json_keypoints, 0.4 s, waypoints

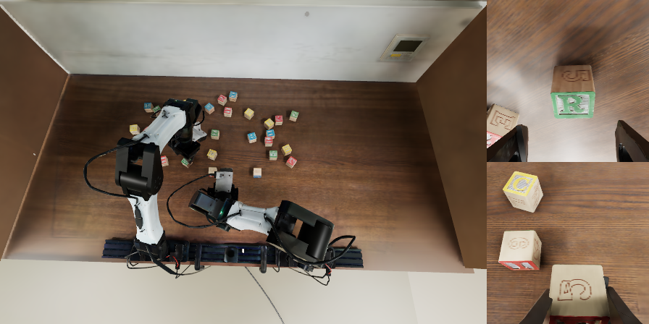R 242 38 63, 76 6 -65, 3 -100 -6, 30. L 339 199 63, -22 18 -96, -55 -83 -3, 56. Camera -9 -43 933, 36 2 -93, 4 -100 0
{"right": {"points": [151.0, 31.3, 141.2, 241.3, 63.1, 64.8, 242.6, 13.6, 61.8]}, "left": {"points": [365.7, 177.8, 177.6, 317.8, 167.7, 61.6, 359.6, 231.1, 63.7]}}

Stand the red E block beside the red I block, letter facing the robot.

{"right": {"points": [167.3, 29.8, 108.2, 274.9, 52.5, 56.2, 276.0, 13.3, 56.2]}, "left": {"points": [373.4, 175.5, 138.1, 317.5, 165.2, 25.8, 357.1, 229.6, 25.7]}}
